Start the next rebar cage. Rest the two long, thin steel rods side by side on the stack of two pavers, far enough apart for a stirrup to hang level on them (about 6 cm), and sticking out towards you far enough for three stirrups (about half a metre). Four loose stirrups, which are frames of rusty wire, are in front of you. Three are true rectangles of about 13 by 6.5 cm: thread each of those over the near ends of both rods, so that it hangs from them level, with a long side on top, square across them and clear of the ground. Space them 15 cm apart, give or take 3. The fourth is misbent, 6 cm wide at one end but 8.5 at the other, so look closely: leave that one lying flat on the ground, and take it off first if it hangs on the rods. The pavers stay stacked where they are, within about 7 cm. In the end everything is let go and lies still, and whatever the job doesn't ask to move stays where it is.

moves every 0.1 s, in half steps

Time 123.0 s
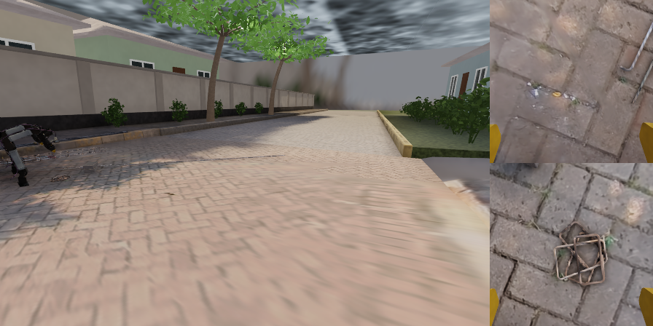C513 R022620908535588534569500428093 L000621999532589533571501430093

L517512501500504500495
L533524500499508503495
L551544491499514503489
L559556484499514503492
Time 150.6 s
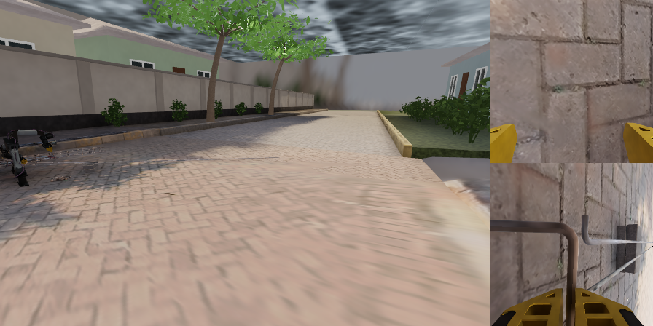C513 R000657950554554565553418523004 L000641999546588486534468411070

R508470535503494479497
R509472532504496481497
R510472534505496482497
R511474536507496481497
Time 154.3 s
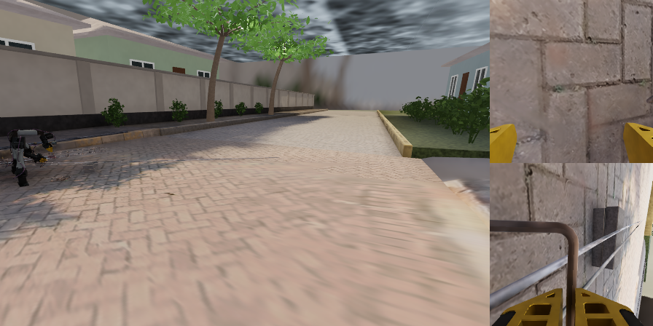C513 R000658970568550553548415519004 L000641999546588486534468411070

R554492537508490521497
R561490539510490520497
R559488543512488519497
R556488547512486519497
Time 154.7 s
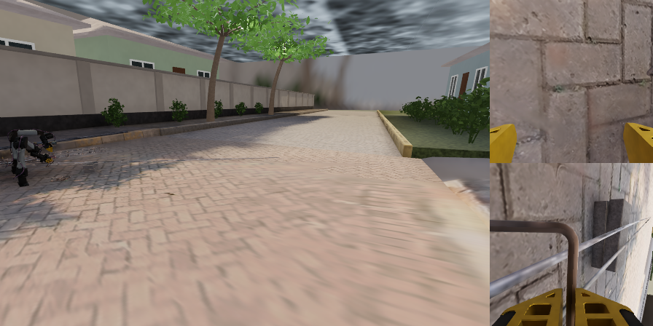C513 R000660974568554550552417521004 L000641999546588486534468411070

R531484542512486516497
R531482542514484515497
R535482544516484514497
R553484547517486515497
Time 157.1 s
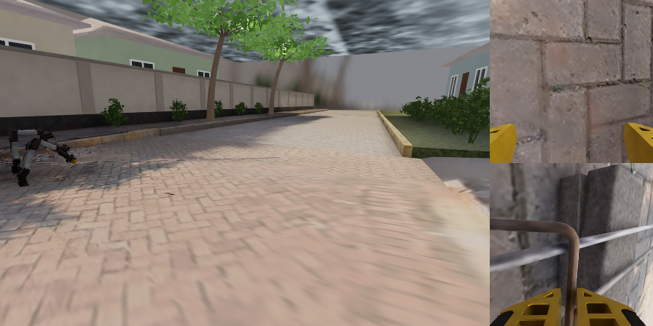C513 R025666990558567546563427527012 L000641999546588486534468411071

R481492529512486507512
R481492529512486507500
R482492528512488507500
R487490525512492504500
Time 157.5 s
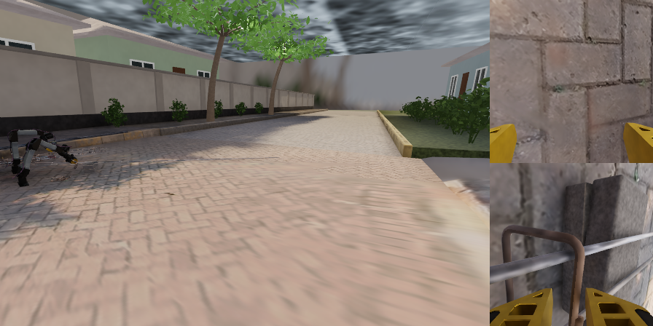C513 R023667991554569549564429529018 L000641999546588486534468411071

R479478504511494502500
R472466482510498501500
R468456449507506507500
R465440427507512515500
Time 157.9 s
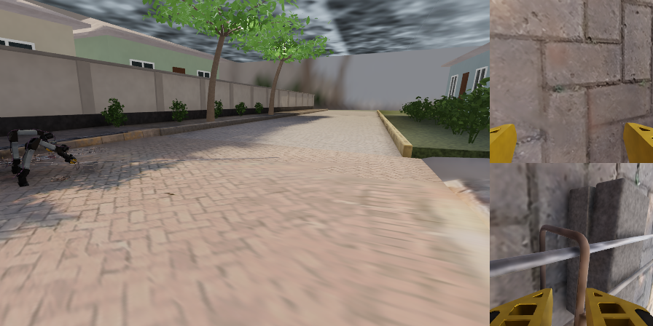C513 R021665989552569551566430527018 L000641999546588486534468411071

R465430423509516518500
R467442412506520525500
R470462398502526532500
R475484405497524533500
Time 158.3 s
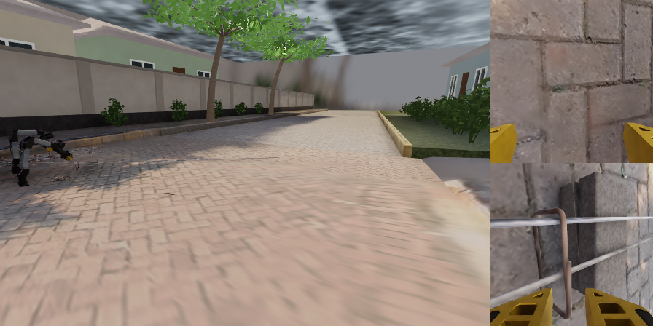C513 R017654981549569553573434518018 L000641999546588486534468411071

R479494397495528537500
R486500385494534539500
R489506400493530533500
R486514397494532535500
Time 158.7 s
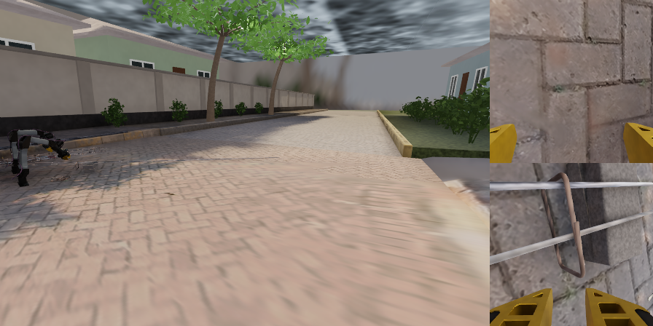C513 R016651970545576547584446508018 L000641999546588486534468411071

R483522392495532537500
R486526404493528530500
R489528400493530530506
R485532403496532531506
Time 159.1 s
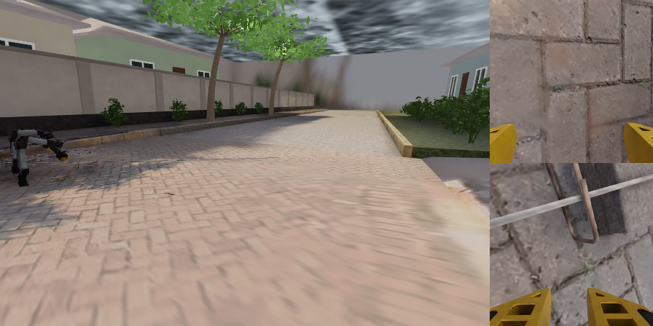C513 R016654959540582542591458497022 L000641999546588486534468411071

R485536405495530529500
R486536400493532530500
R484538401495532529500
R484538404494530528500
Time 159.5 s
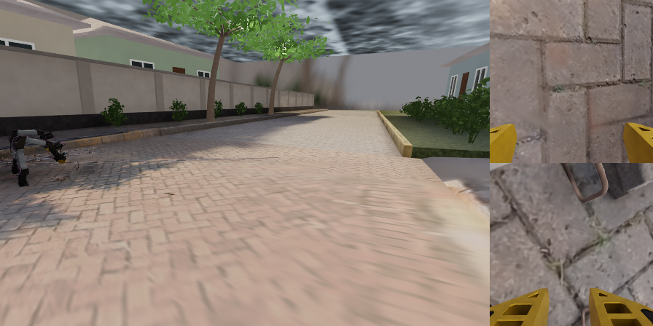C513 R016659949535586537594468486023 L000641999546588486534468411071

R483542399492532529505
R481542400493534530505
R481540403494532528500
R479542400492532529500
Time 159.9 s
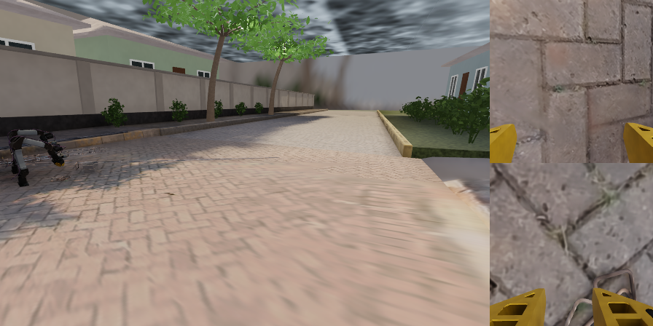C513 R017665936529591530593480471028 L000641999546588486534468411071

R479542400492534529500
R479538407491530527500
R479546407488534529505
R481552408487538532505
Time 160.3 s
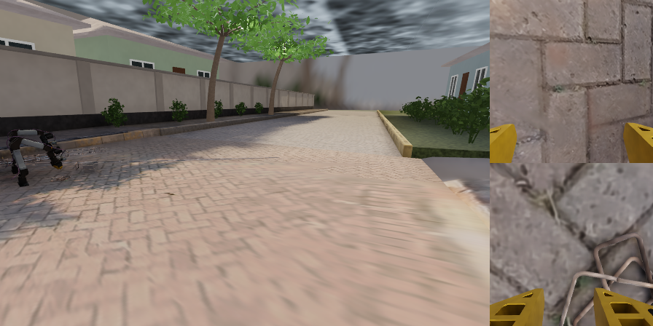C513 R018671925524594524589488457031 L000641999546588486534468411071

R479544423488530526500
R478556443488530526500
R476564463488526526500
R477572467487528527500
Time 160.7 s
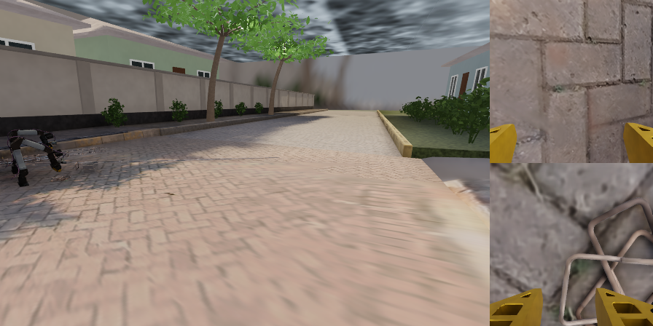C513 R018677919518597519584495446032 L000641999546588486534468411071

R482556471490524521500
R482544476493516512500
R484538479495512508500
R483542477495510508500
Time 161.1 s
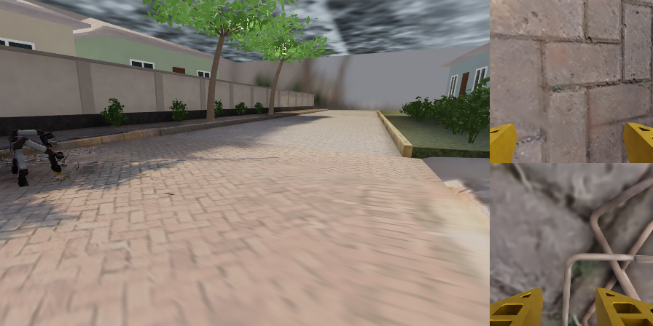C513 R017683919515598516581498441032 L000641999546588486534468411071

R484538479495508508500
R483534477494506506500
R479530475494506506500
R477530472494506506500
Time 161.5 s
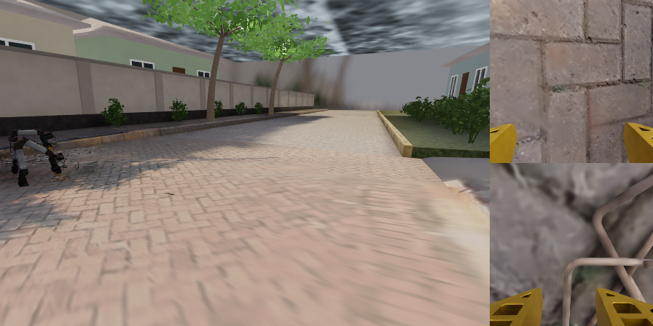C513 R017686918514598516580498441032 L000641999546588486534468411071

R476532470494506506500
R478526474494506506500
R482518476494506506500
R484512479496506505500
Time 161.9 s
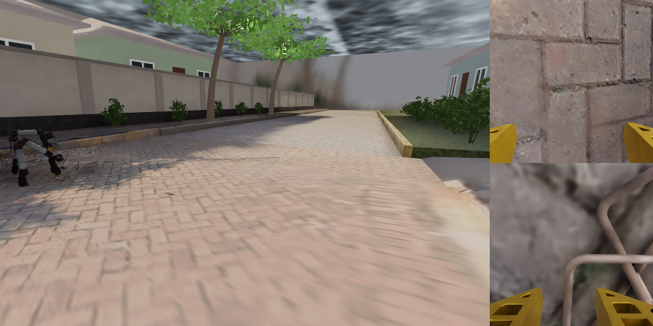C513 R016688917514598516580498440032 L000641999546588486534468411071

R483512477494506506500
R483514477494506506500
R482514476494506506500
R484510479494506506500
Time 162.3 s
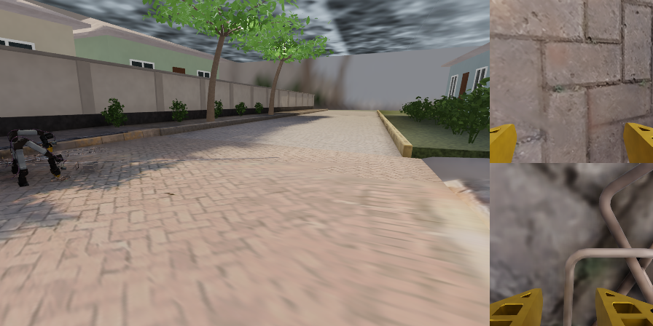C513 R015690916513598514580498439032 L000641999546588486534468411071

R491504487498504504500
R496498493
R496498493
R495496496
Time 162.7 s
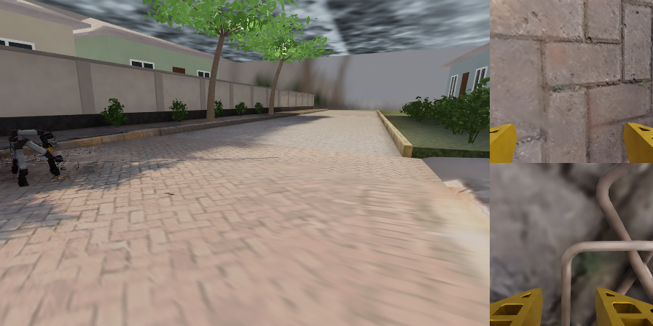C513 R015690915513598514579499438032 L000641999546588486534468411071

R497496499
R497496499
hold
hold
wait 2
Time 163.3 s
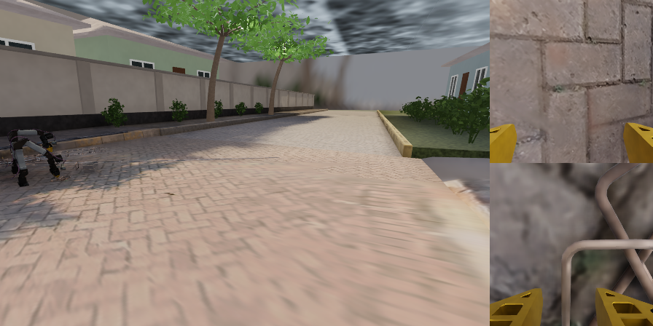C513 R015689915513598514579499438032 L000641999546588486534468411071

hold
hold
hold
hold
hold
